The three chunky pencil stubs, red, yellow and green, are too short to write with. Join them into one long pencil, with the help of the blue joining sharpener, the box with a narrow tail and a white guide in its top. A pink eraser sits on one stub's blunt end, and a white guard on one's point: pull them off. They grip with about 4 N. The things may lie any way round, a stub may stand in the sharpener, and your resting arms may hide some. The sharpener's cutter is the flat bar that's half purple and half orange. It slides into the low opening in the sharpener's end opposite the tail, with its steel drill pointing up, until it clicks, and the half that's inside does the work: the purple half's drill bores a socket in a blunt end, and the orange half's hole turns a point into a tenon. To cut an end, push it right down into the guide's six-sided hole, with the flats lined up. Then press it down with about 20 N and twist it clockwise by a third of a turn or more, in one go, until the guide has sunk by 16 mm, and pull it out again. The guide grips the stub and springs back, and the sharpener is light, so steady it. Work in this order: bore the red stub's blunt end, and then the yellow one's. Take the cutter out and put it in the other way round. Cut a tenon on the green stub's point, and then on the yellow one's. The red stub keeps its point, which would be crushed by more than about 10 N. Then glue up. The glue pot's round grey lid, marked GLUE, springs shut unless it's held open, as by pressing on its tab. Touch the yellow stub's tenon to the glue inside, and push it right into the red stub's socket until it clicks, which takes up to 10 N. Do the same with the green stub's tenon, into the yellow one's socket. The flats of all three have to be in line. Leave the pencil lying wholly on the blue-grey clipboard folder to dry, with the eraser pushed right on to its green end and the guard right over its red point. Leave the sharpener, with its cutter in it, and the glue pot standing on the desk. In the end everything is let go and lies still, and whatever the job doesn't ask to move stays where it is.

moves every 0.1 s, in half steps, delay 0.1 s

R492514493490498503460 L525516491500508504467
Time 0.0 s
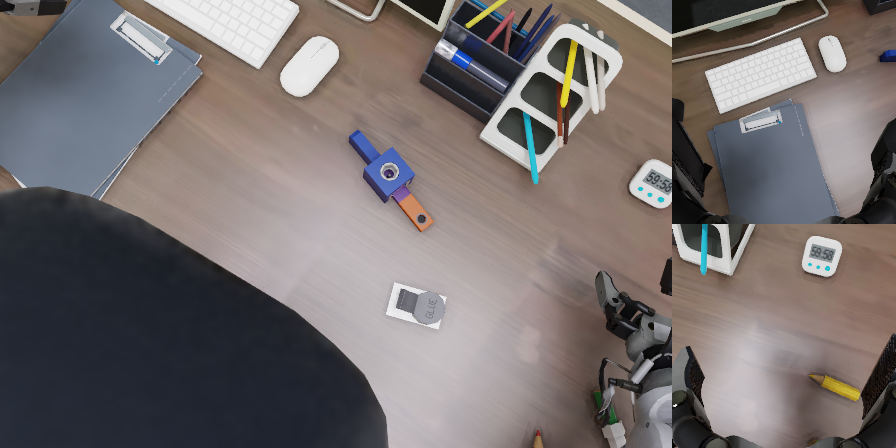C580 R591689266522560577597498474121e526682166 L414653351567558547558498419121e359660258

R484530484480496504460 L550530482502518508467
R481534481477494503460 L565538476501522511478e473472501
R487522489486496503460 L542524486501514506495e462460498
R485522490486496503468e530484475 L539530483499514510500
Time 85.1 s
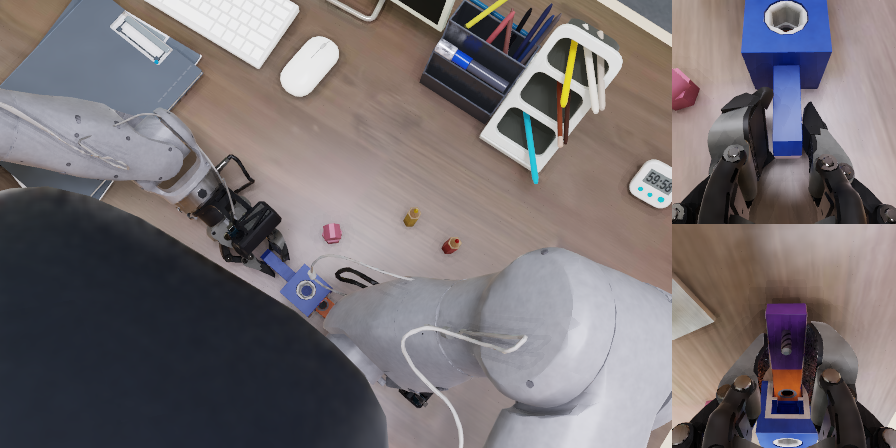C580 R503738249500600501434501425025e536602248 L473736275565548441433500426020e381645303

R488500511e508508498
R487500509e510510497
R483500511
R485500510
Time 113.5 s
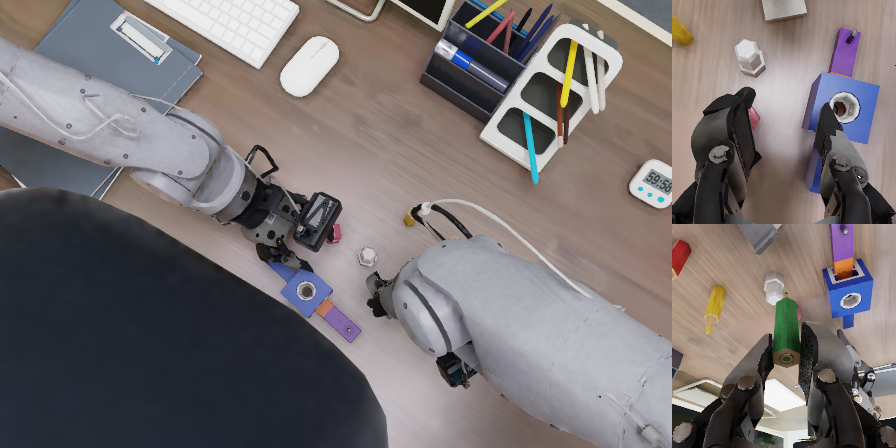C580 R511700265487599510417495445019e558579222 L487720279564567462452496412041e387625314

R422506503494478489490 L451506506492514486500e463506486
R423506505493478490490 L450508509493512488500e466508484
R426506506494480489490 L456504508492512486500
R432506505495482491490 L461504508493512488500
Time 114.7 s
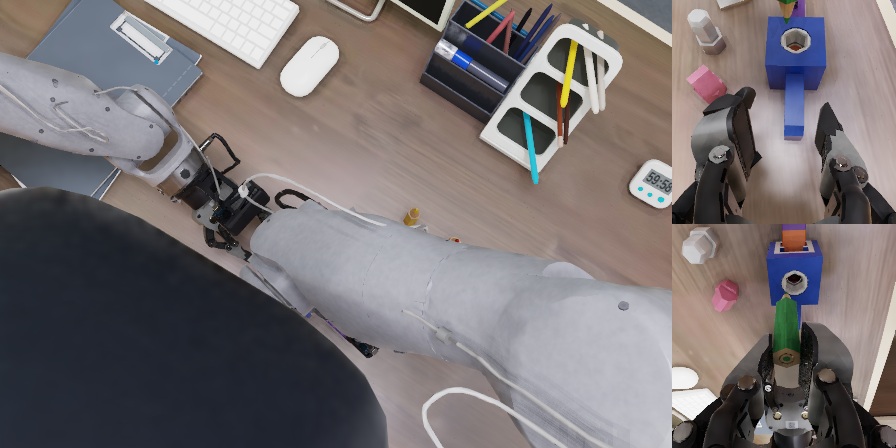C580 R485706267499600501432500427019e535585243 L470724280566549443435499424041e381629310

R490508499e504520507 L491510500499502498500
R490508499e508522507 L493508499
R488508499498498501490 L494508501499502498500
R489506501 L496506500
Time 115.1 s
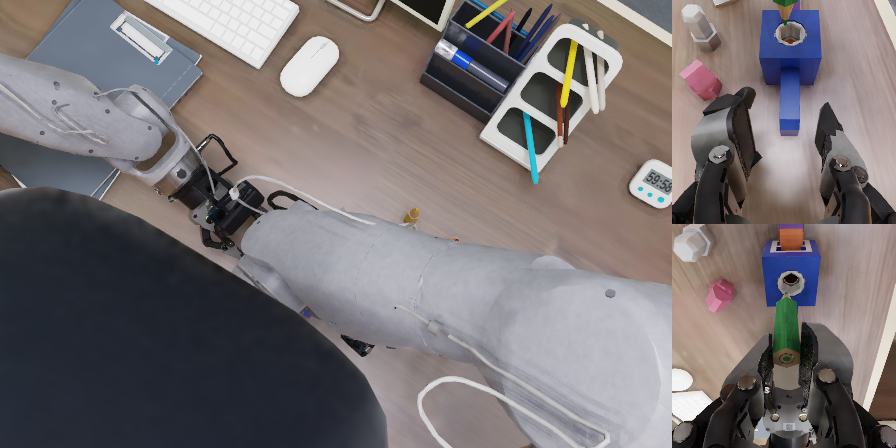C580 R484708267500600501433501426019e534587244 L468725279566547442434499425041e381630310

R493504499 L496506502
R496502497
hold
hold
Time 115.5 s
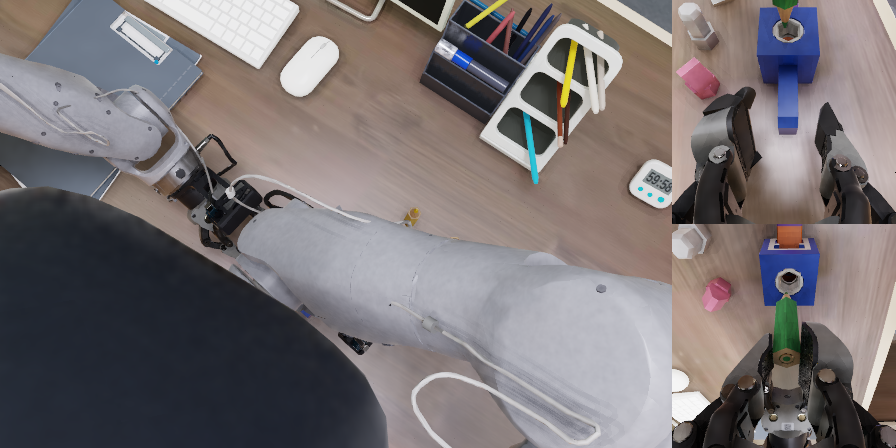C580 R483709267500600501433500425019e534588245 L468726279566547441434499425041e382630310

R498504496
R500510496
R503512494
R505514493
R503520494e512526505 L509512491
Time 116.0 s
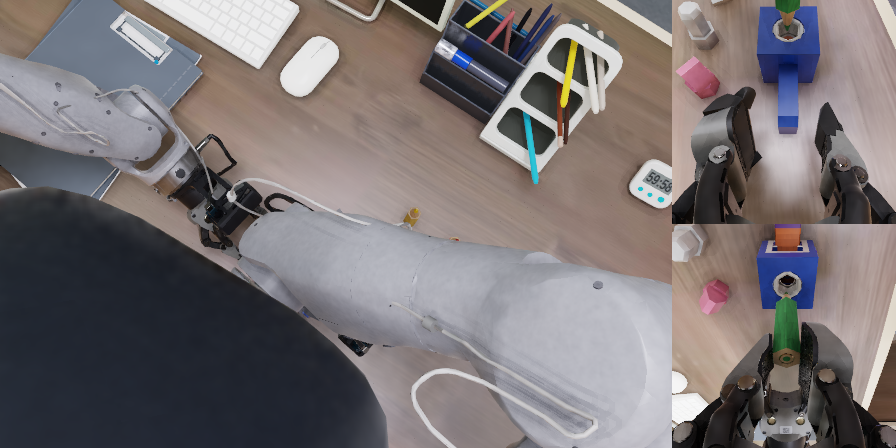C580 R483710266499600501434500425019e534590245 L468726279566547441434500425041e382630310

R503526496e511534508 L516522484501502502500
R498528496 L519530481
R500526500 L519530485
R500520500 L511520492
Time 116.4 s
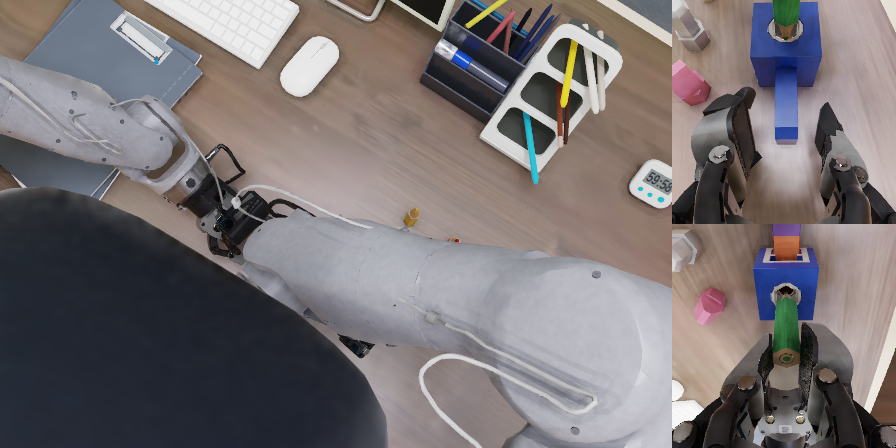C580 R483715266499600501434500425019e535594246 L470730277565547441433499426041e385633310

R502514499 L511516494
R502510499 L510516497
R502508499 L511514494
R500508500e507516501 L509510495
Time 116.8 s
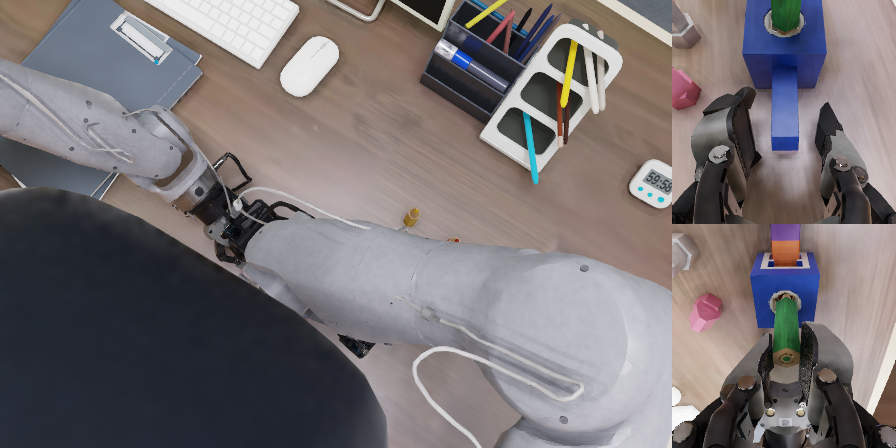C580 R483717266499600501434500425019e535596247 L472734275565548441433499426041e388636310

R501508502e507516501 L510508497
R498508501 L506504499500498500460
R498508501 L504500503500498500460
R500510500 L502498504500500500471
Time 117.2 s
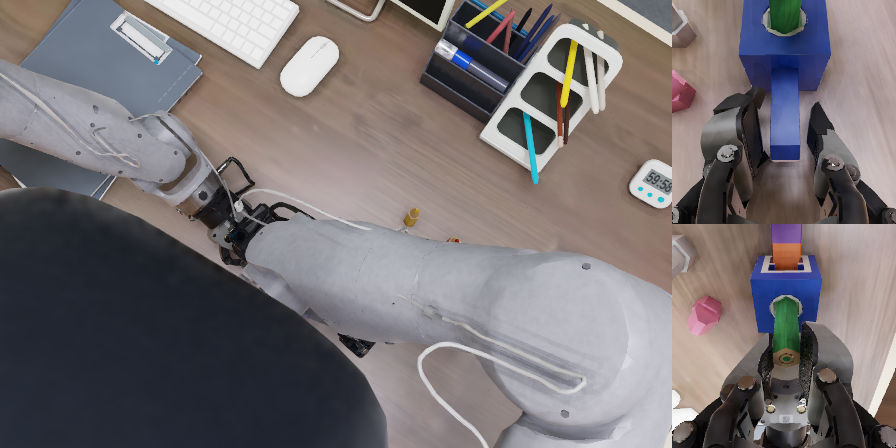C580 R483719266499600501434500425019e535598247 L473736274565548441433499426024e389638310

R501512502 L502498504500500500481
R501508502 L502498504500500500481
R500504500 L501498502500500500481
hold
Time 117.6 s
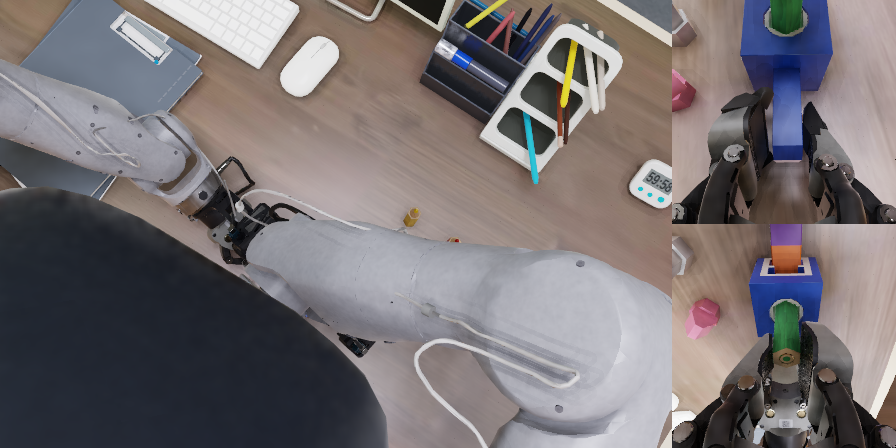C580 R483720266499600501434500425019e536600247 L473736274565548441433499426020e389638310

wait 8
R503500501500542500490
R503506501500584500490
R499510498498600501490
R499514498497600504490
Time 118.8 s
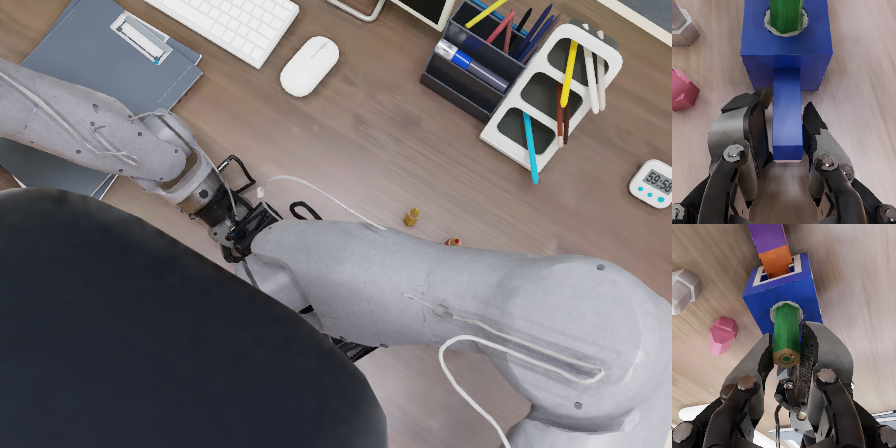C580 R484721266501600502410501456019e539605247 L473736275565548441433499426020e389638310

R498514496497600504490
R498514496497602504490e512530493
R501512497498604501490
R503512496499616498490
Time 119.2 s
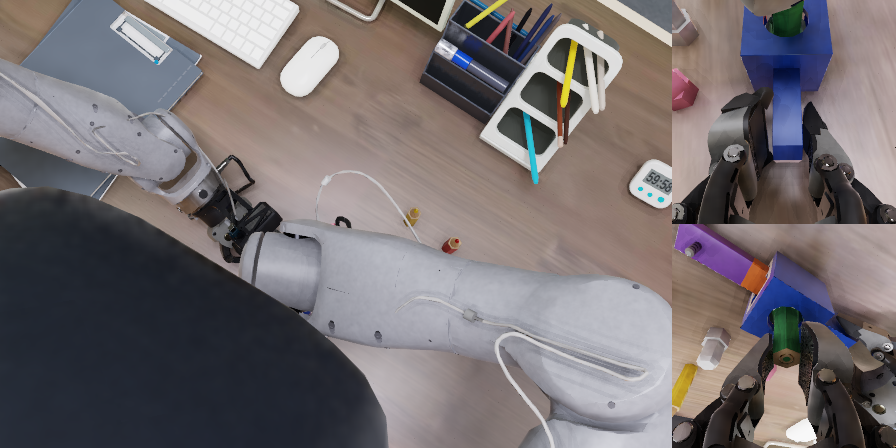C580 R483723266499600501402499518019e546617244 L473736275565548441433499426020e389638310

R504512495499626498490
R506510494497636499490
R507508492496634497490e499512498
R510506490495626496490e499514498 L504498498
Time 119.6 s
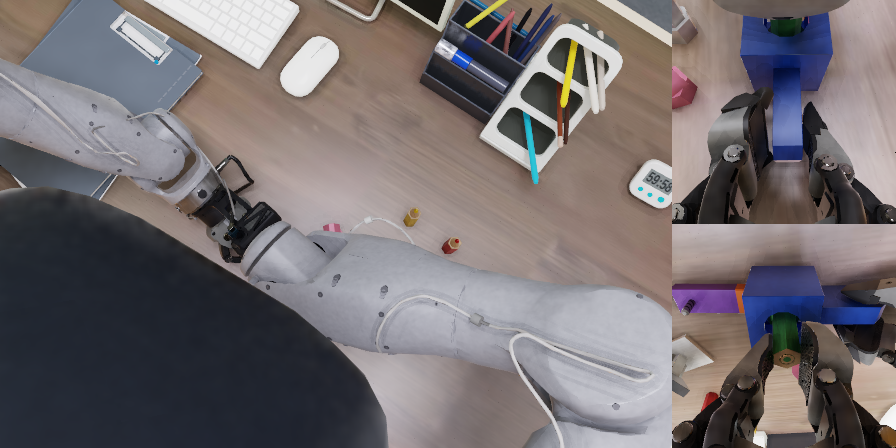C580 R483725266498600502431497572019e548622242 L472736275565548441433499426020e389638310

R508506489495594496490 L504498498
R504510491495552498490 L504498500
R503514496497530499490
R502512495498520501490
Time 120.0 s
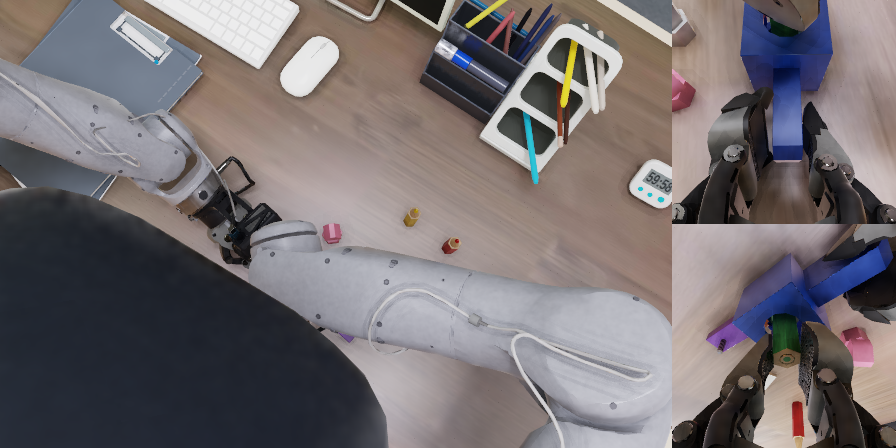C580 R483725265501600501481499598019e548624242 L473736274565548441433499426020e389638310

R502506495498514501490
R503500494498512501490
R502500495498510501490
R502502495497508499490
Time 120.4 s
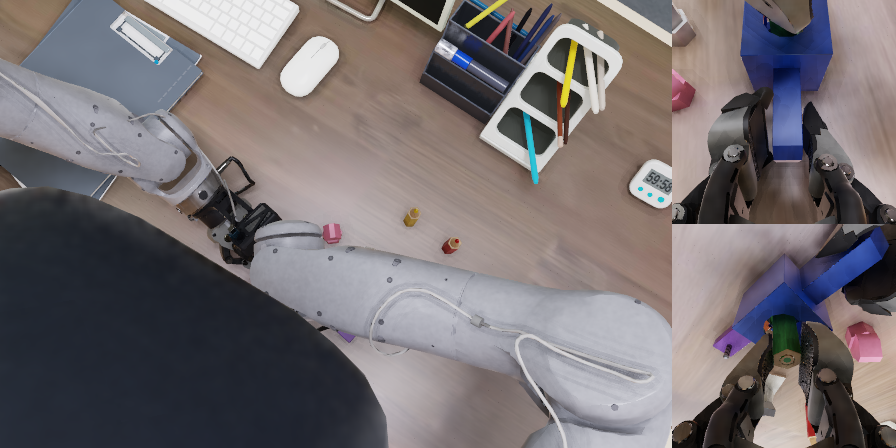C580 R483725265500600501490499599019e548625241 L473736274565548441433499426020e389638310

R503504496
R503508496
R503510496
R503510496
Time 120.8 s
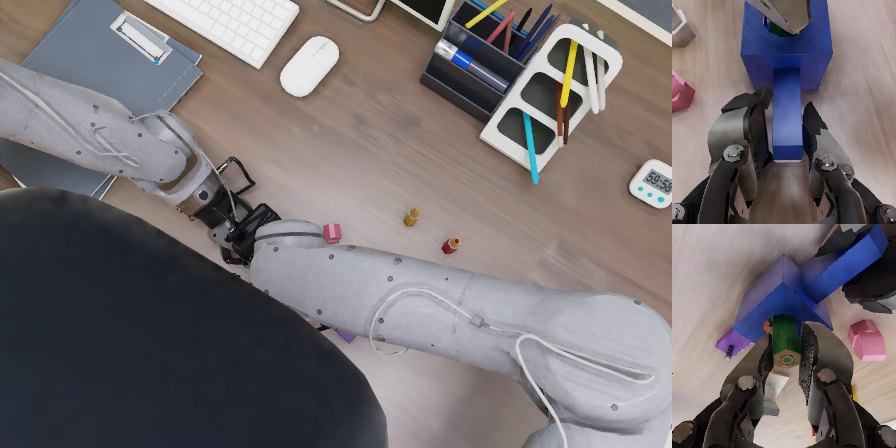C580 R483725265501600500492500600019e548625241 L473736274565548441433499426020e390638310

R500500500
R500500500500500500490
R500498500
hold
R501498497
R500498496
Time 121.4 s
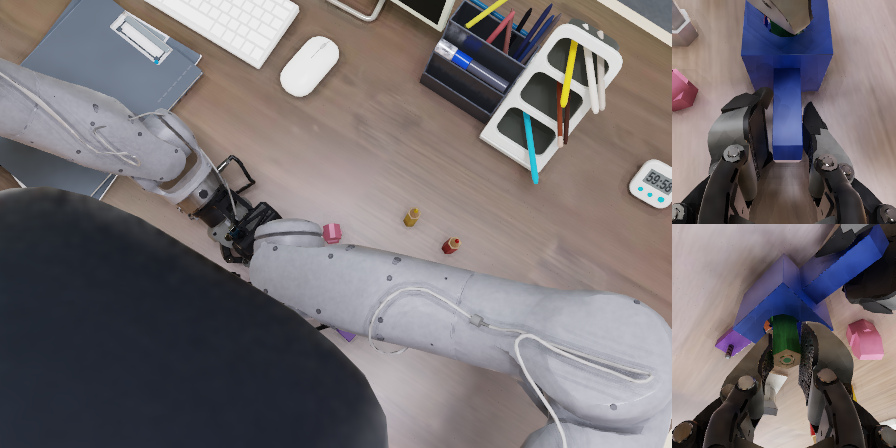C580 R483725266501600501492499600019e548625241 L473736275565548441433499426020e389638310

R500498496
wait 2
R499472498
R499444498
R498428501 L496504502
R498426501 L496504502
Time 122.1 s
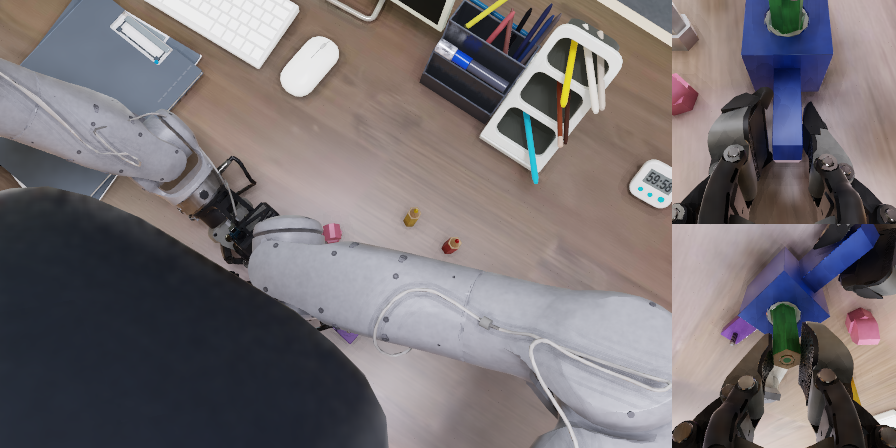C580 R484718265501600500493500600019e550622240 L473735274565547441433499426020e390638310

R500450491503512514490 L494506501501500502527
R508478485506524524490 L495504496500500500527
R516500480504528525490 L488474502500500500523
R514506479503524523490 L478448505499502503506
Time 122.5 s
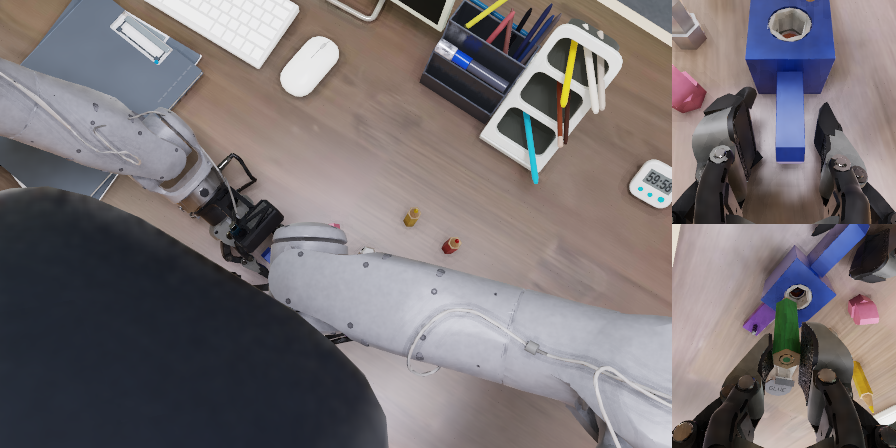C580 R484711262490600502502498600019e558619235 L474734276566547442434500425043e389637310

R512510480502520520490 L478440510
R512512480502522520490 L492442515500500500500
R512512480503524521490 L503442521498498501500
R512510480502520517490 L507450521
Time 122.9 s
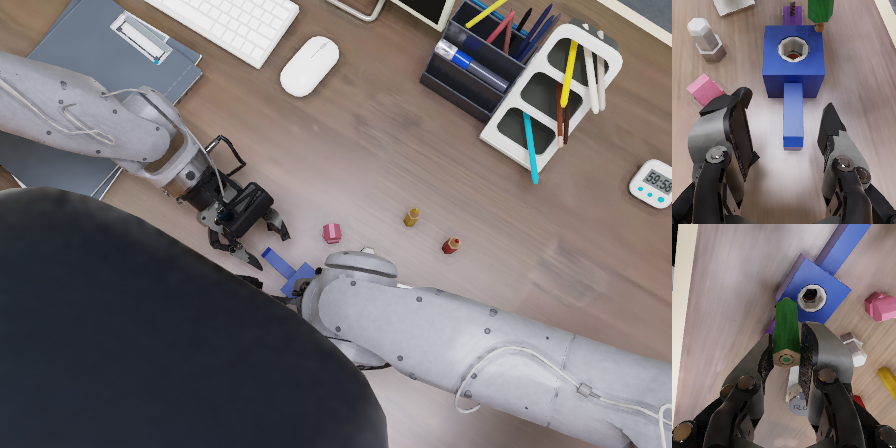C580 R485712258476597506518498598019e567622224 L472722279567547442434500424046e382629311

R512510480502520517490e534528436 L529468525499496498500e495498498
R510510481502520520490e533530430 L549486528499492498500e512514501
R510510481502522520490 L553494526497492499500
R512510484503522519490 L551498522498494501500
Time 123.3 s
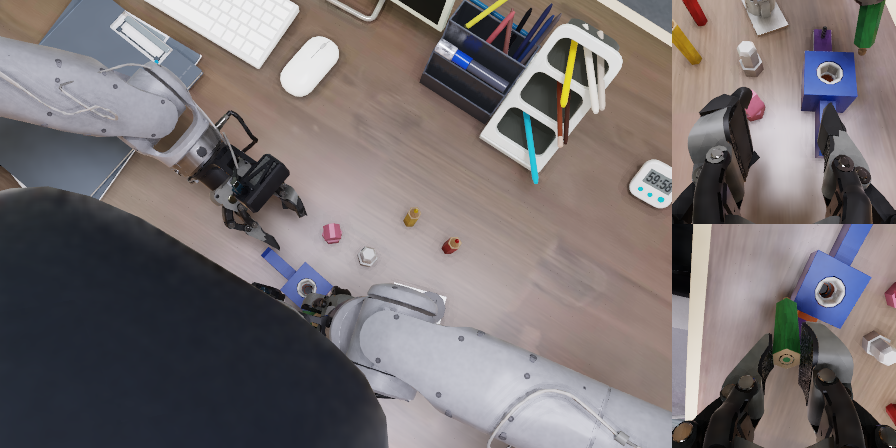C580 R486714254465593512531500595019e574627212 L480715286570546445438501421046e382628311

R512512480503520519490 L554500528498494501500
R514514479502520517490 L553498526499494498500
R514516479502520520490 L554500528500494500500
R512516480503520521490 L555502527498494501500
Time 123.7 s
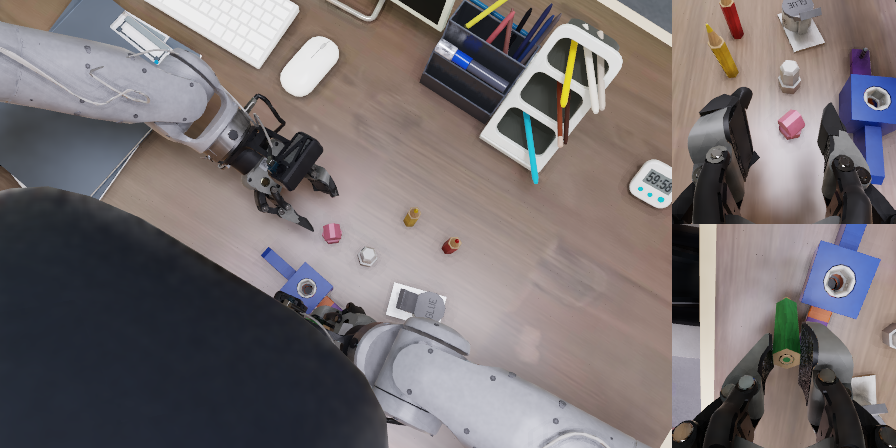C580 R488716250454587519543502590019e578630199 L491714293574544449443500418046e389630313

R514518479503518519490 L555500525497494499500e531526499
R513520477504518520490 L556506524500494500500e534530495
R513522477505518522490 L561514519498494501500
R515524478506518519490 L557514512497496499500
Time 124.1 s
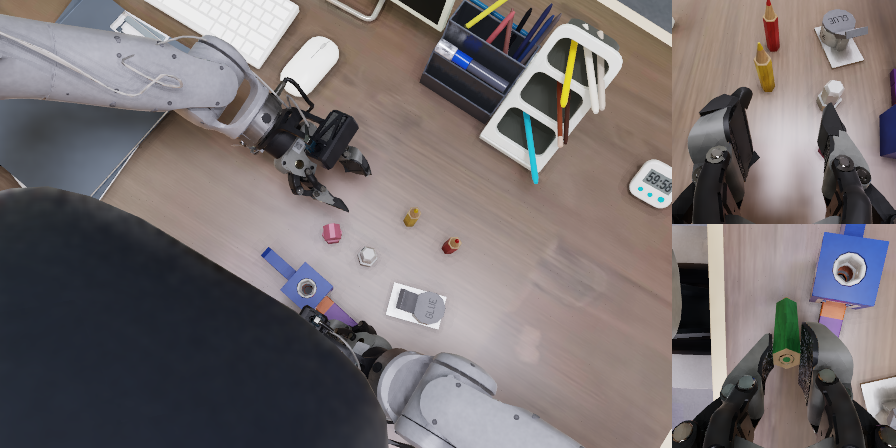C580 R489719247444578529553507585019e579632187 L504713299577543453448501415046e396634313

R514526479506516519490 L551532497
R512528480507514521490 L545550482499498503500
R514530479508512519490 L540554474
R510520485503508510490e494512472 L519536481
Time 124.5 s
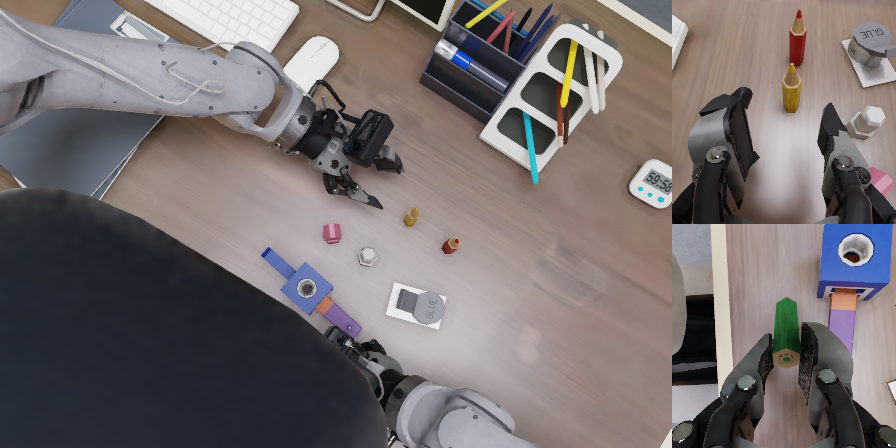C580 R490723243436566539559511580019e579634177 L515718300579542455451501413046e406640312

R509526484508506514490 L503518489
R508526489515508519490 L494508494
R512538480510508518490 L495508491
R507530483508504514490 L495508491
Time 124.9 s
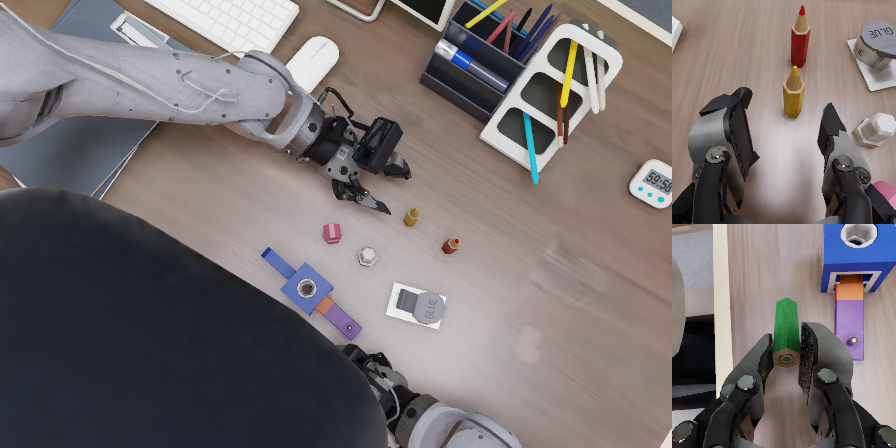C580 R491727240430555547562513578019e577637173 L517720299579542456451501413046e409642311

R505526488508502511490 L495508491
R502522492507502510490 L495508491
R502518492506502506490 L495508491
R502514495505500504490 L493508492
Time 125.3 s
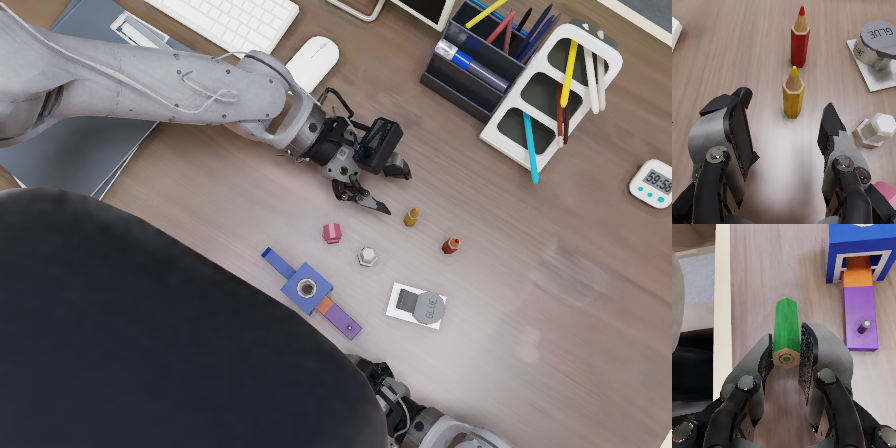C580 R491731238427546551562514577019e576641173 L517721299579542455451500413046e409642311

R502512495505500504490 L495506496
R503512496505500504490 L496504497
R502514495506500506490 L496504497
R501510497 L496504497
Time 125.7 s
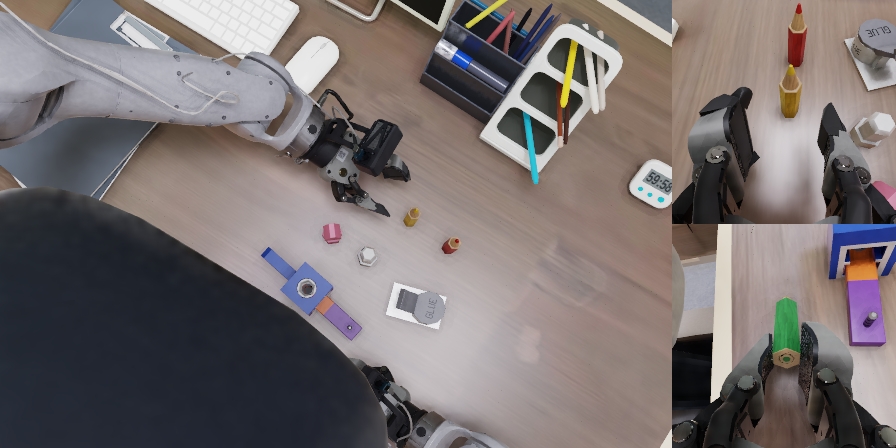C580 R492733237425541553562514577019e575643174 L517721299579542455450500413046e409642311

R502508499 L496502497
hold
hold
hold
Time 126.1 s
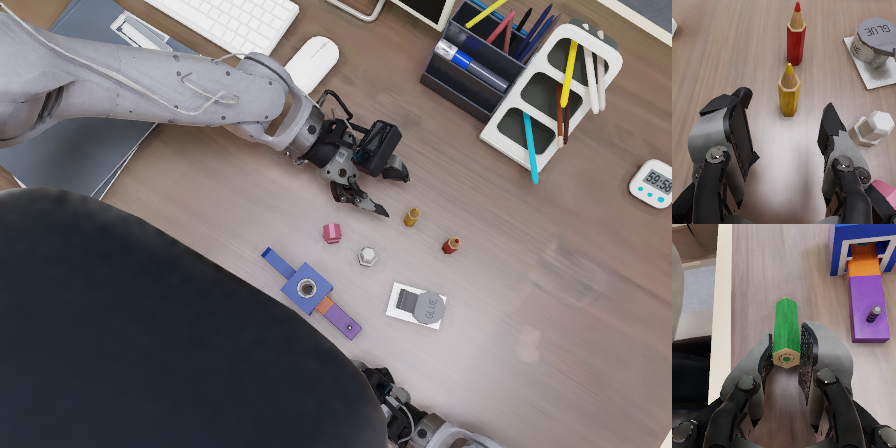C580 R492734237425539553562514577019e575644174 L516721299578543455450500413046e409642310

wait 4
R501498502502502499518 L512514493
R500500500500502500518 L524526485
R499500498500500500515 L530530479
L530530479
R511472494 L528526485
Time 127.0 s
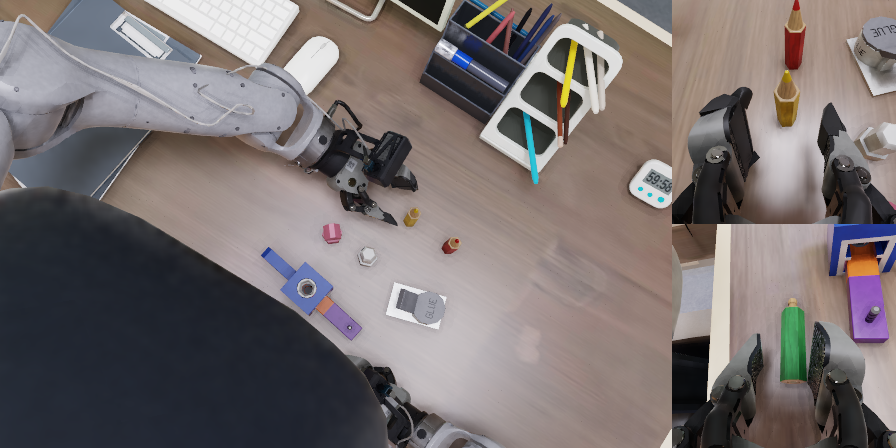C580 R492734237425539554562513577035e575643174 L521726296578543455450500413046e414645309

R519444490 L524522485
R528428489502500499500 L521520489
R528428501510494493500 L512512493499500498460
R527430513518488488500 L505506497499500498460
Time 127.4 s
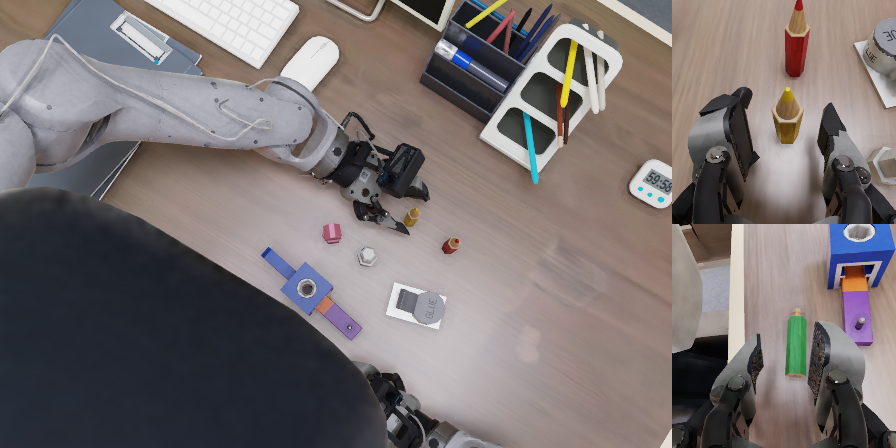C580 R494724235424539552561512579035e577636168 L525729293578542455450500413040e419648306

R522444515516490491500 L500502500500500500467
R521458525518488488500 L500500500500500500480
R515462533523482483500 L498500501500500500480
R511466537525482484511 L493470504500500500480
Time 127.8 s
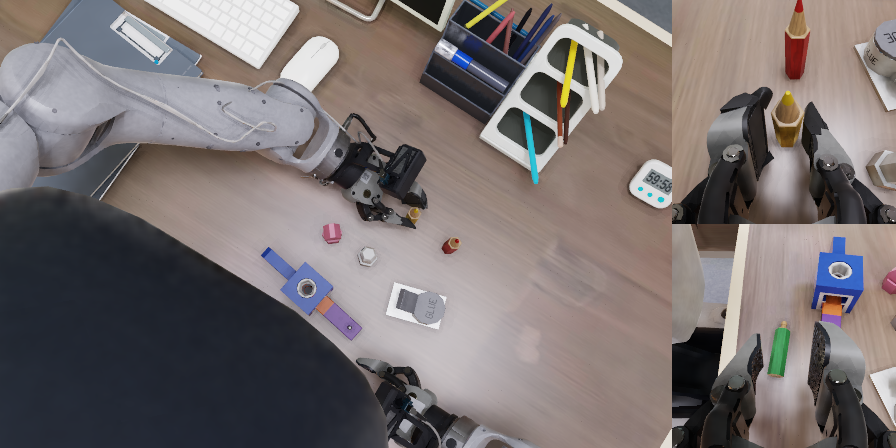C580 R498714238422539549553497585035e578630163 L525730293579542454450500413021e419648306

R509474534523484488511 L488442507
R506480528518484488507 L491424512
R507480530518484488500e501504506 L484424509501496497490e440472519
R506478531518484488500e501504506 L476426506e431474515
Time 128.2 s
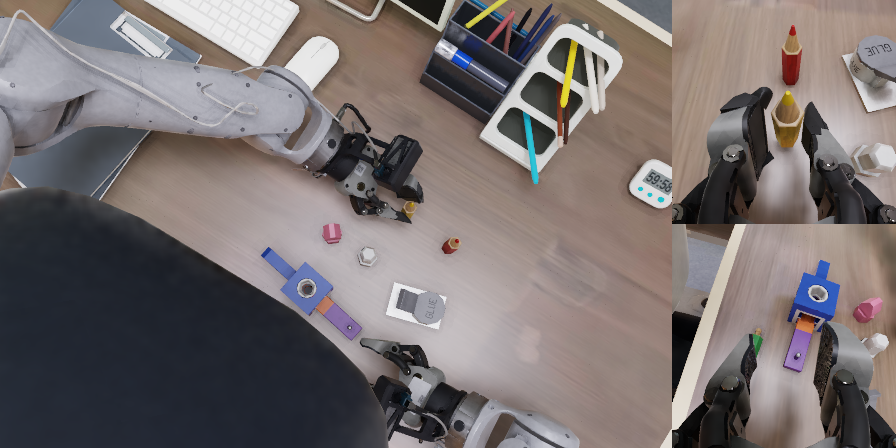C580 R499709243420540546541480589045e578629165 L522720294578543455450499413021e412643310

R505482527517486489500 L475430504499494498490
R504482525517486489500 L462442498499492498490
R506480528519484490500 L448450492501488497490
R506480528519484490500 L442460493500488500490
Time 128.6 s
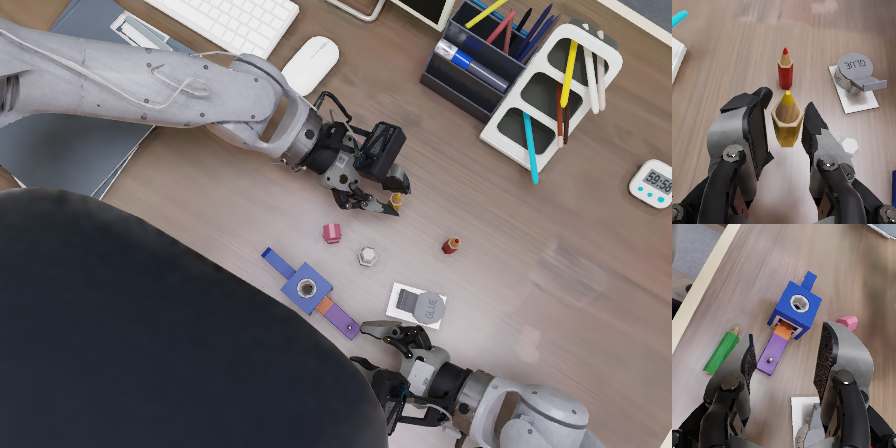C580 R500705248419541542529466589045e579629167 L515708294581543459454500411021e398638312

R507482530518484488500 L438468486499488498490
R505480529518484488500 L435474485499486498490
R505480529518486488500 L431482483498486501490
R506480528518486488500 L431482483498486501490e422482469
